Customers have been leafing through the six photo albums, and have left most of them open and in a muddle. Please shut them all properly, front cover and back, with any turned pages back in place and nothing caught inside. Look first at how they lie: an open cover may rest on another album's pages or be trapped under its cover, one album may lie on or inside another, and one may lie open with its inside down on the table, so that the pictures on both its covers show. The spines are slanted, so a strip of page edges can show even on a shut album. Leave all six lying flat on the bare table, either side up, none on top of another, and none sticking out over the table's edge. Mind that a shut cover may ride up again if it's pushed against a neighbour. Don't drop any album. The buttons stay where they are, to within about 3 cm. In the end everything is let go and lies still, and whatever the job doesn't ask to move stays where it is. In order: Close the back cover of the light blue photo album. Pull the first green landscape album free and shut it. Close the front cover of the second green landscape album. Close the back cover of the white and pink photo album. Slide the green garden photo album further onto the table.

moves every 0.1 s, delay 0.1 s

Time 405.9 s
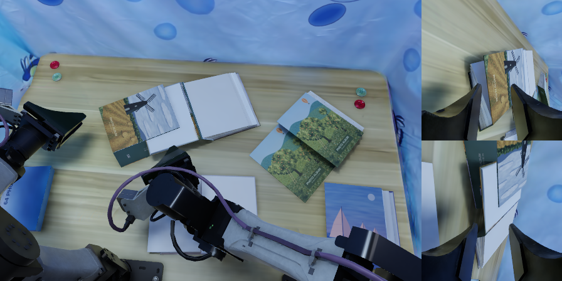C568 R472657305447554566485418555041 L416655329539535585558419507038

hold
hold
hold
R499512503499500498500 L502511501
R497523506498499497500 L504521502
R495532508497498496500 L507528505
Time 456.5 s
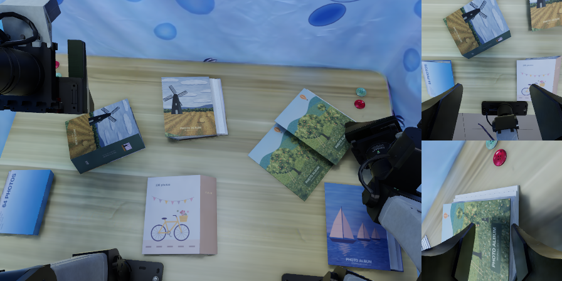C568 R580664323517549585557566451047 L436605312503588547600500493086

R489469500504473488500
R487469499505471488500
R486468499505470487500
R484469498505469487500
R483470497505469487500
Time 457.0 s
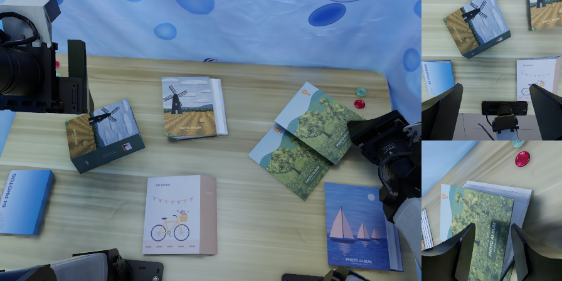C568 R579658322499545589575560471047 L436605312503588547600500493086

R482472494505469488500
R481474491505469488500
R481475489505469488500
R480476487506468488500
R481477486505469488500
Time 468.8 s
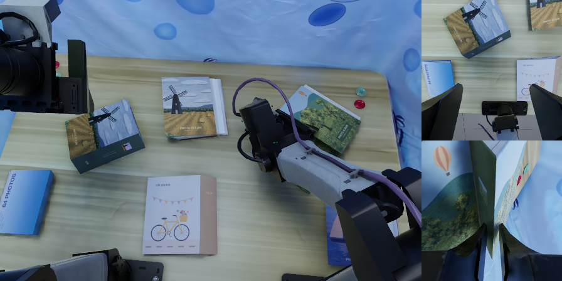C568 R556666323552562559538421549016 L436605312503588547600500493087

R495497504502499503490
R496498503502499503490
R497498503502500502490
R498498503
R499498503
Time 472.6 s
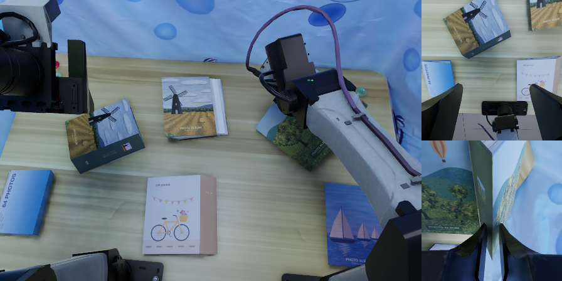C568 R558644332537579549556439556015 L436605312503588547600500493087

R500504502476497510490
R499505501475497510490
R499502502477497510490
R498500504479497509490
R498501504480497509490
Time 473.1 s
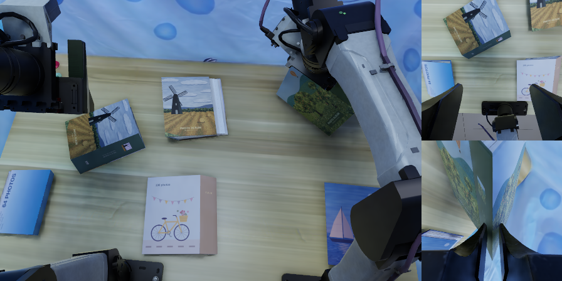C568 R560633340527589537563455563015 L436605312503588547600500493087

R496510498482497506490
R495519491484497505490
R494525487485497503490
R493525490487497503490
R494523496491498502490
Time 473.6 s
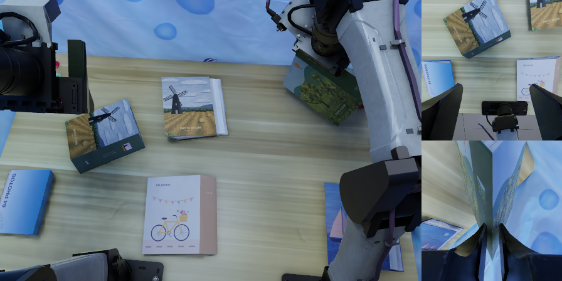C568 R561629340522593529564464568015 L436605312503588547600500493087

R494522499492498502490
R495519500494499502490
R496513500496499501490
R497506499
R499501499
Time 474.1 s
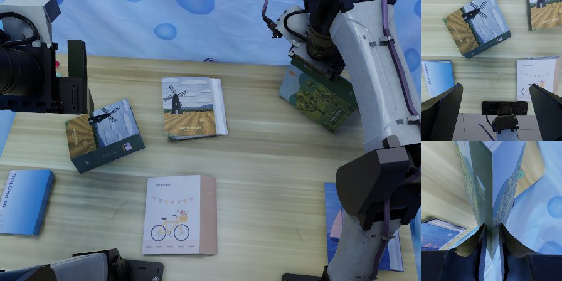C568 R560634341520595523564469570015 L436605312503588547600500493087

R500501498
hold
hold
hold
hold
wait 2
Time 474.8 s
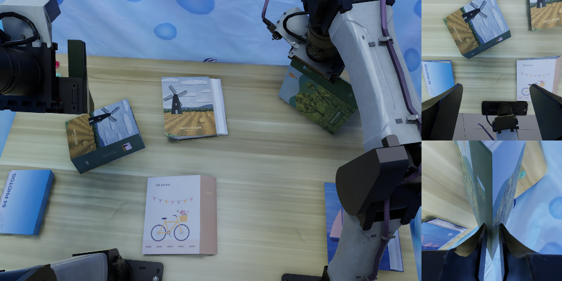C568 R560635340520595522564470571015 L436605312503588547600500493087

R500498501
R501498501
R496501496503500498490
R492505491506500496490
R488504486508500495490
R482500488510500496490
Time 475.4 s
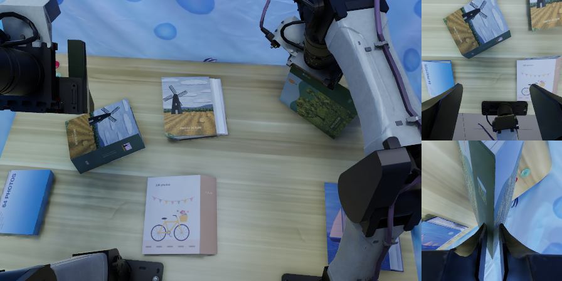C568 R559638337523595522562469572015 L436605312503588547600500493087

R483501491509502497490
R485502492509504497490
R485503492509504497490
R485503491509504498490
R483504490510504498490
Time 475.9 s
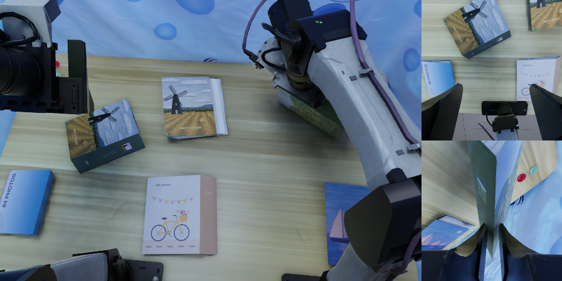C568 R553639328526593525558464573015 L436605312503588547600500493087

R482503488512505497490
R480502486513504497490
R479501485514504497490
R480504485515505496490
R481507486516505496490
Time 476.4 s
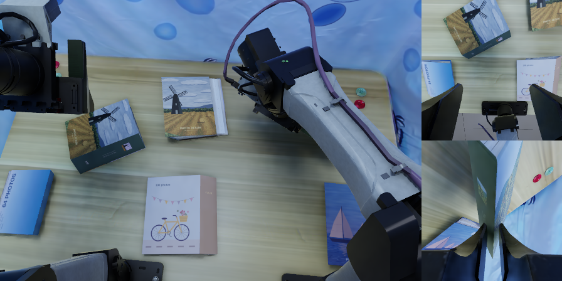C568 R544646319530591528555459573015 L436605312503588547600500493087

R482510486517505495490
R482511488518505494490
R483512490521505493490
R483516490521505492490
R485520490523504491490
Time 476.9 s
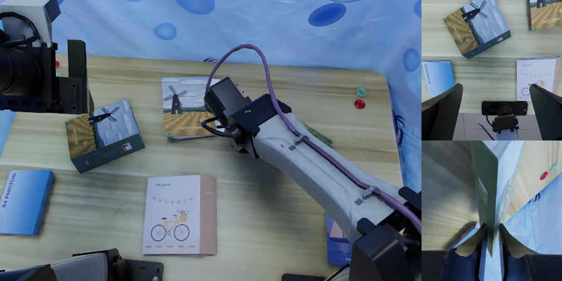C568 R537654311539583539550445567015 L436605312503588547600500493087

R485521493523504491490
R490515498519505494490
R492515501518505494490
R495516502517505494490
R495516501515504494490
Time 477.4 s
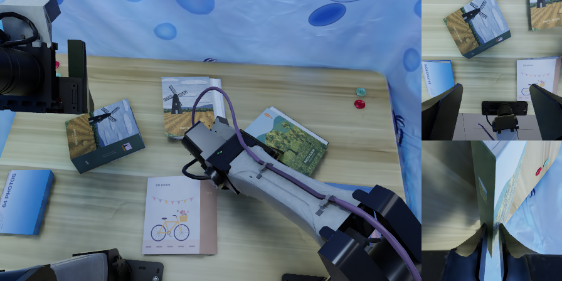C568 R533661306548570553543429556014 L436605312503588547600500493087

R496515502514503495490
R497513502513503496490
R497512502512503496490
R497510502510503497490
R498510502509502497490
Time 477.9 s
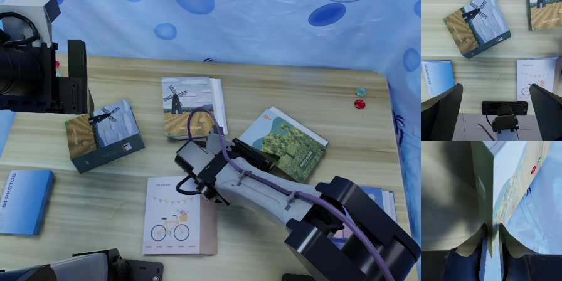C568 R532666305553561559538421548014 L436605312503588547600500493087

R499510502508502498490
R499511501508502497490
R499510501508502498490
R499508501506502498490
R499506501505501499490
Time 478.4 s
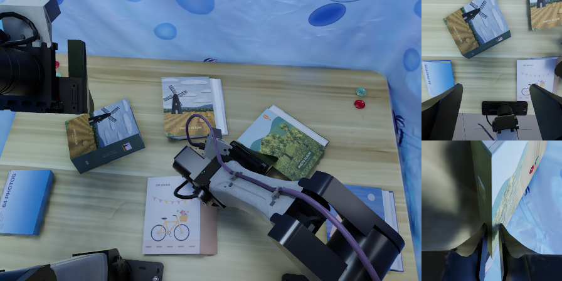C568 R531668305555556562536417543014 L436605312503588547600500493087

R500505501504501499490
R500505501504501499490
R500504501504501499490
R500504500503501499490
hold
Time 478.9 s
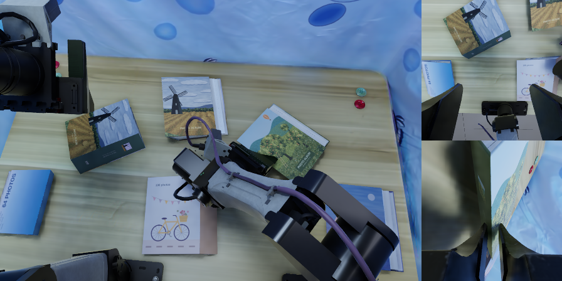C568 R531669306555554563535416541014 L436605312503588547600500493087

hold
hold
hold
hold
R501499500500500500514
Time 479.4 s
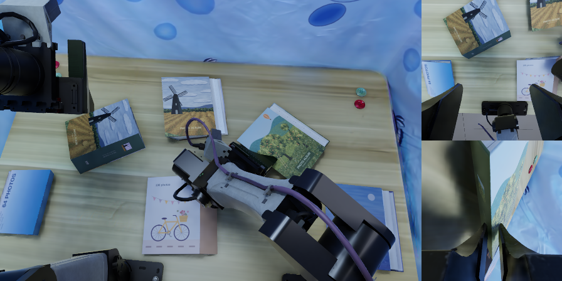C568 R531670306556553564536415539014 L436605312503588547600500493087

R501498500500500500512
R501497501500500500521
R502496501499500499512
R496493494499500499511
R490489487
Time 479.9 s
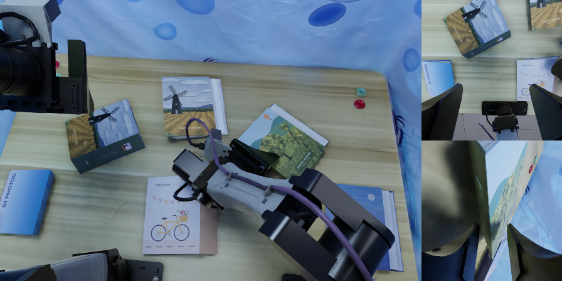C568 R531670306556553564537415538037 L436605312503588547600500493087

R485484481498499499505
R484479479498500498500
R490465482497501497508
R497453484496502497507
R511446488496504501509
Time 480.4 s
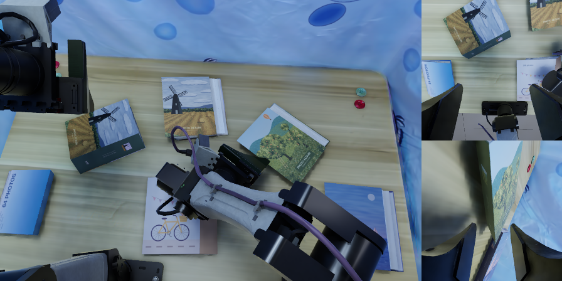C568 R524665301553552567538415536046 L436605312503588547600500493087

R522441489496506507506
R533441492496509514508
R539446494496511519505
R542452495495511521507
R540456494494509522505
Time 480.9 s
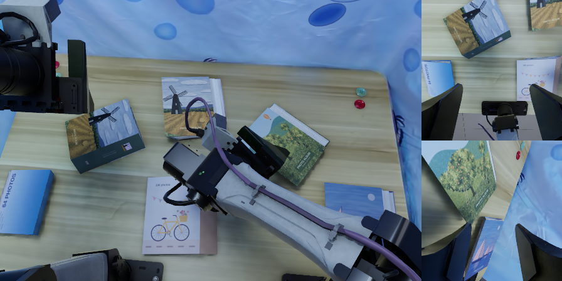C568 R531647300551558563555421527058 L436605312503588547600500493087

R537459494493507522507
R535459494493506523505
R533459494494504524507
R532458493495503525505
R531458493496502526508
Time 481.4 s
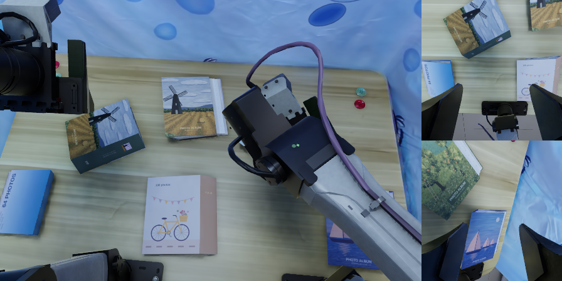C568 R548632302543571555580441513068 L436605312503588547600500493087

R529458493497502526505
R527459492497501527507
R524460492498500527505
R522459491499499528508
R519460492500498528505
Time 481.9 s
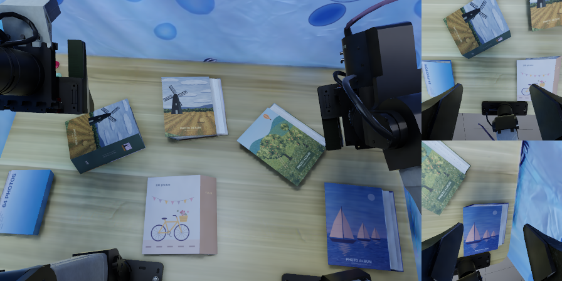C568 R565616302530581550595468496079 L436605312503588547600500493087

R517462494500498528507
R515465495499497529505
R502477494499494522500
R489487493500490516500
R478496491499487510500
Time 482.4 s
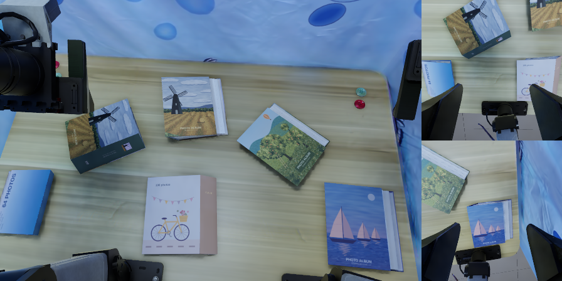C568 R579603303515586549598494481087 L436605312503588547600500493087

R482494494501489507500
R486492496502491505500
R488491498503492504500
R490492499503493503500
R493495499503495503500
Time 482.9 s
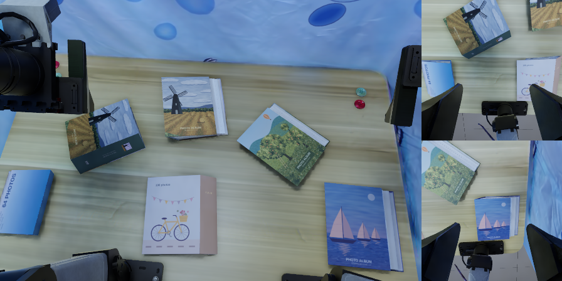C568 R576603301506587548599499488087 L436605312503588547600500493087

R496497499502497502500
R498497499
R499497499
R500497498
R501497498
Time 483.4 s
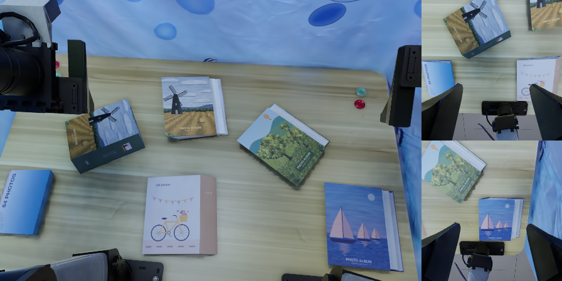C568 R574603301502587549600502493087 L436605312503588547600500493087

R501497498
R501498499
R501498499
hold
hold
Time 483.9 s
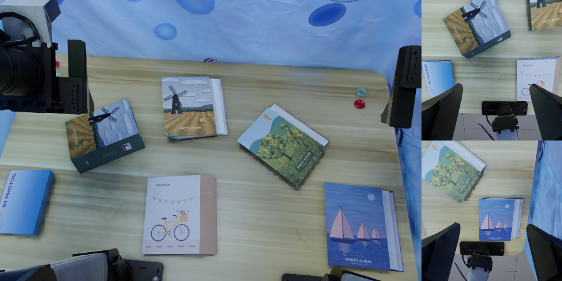C568 R574602301502587550600502493087 L436605312503588547600500493087

hold
hold
hold
hold
hold
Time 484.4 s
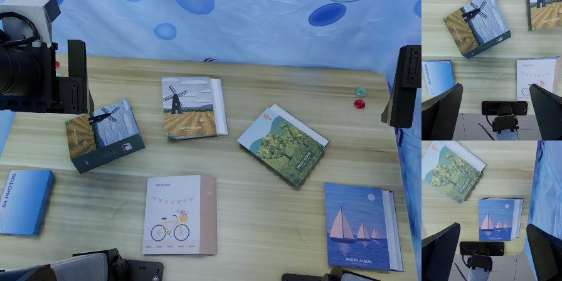C568 R574602301502586550600502493087 L436605312503588547600500493087

hold
hold
hold
hold
hold
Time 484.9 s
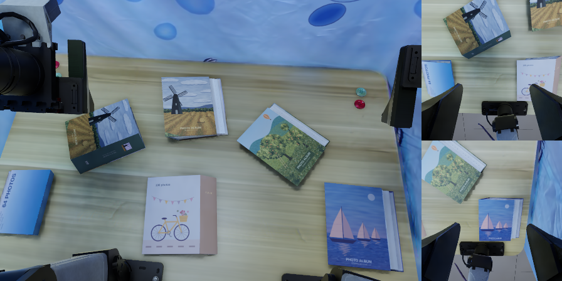C568 R574602301502586550600502493087 L436605312503588547600500493087

done
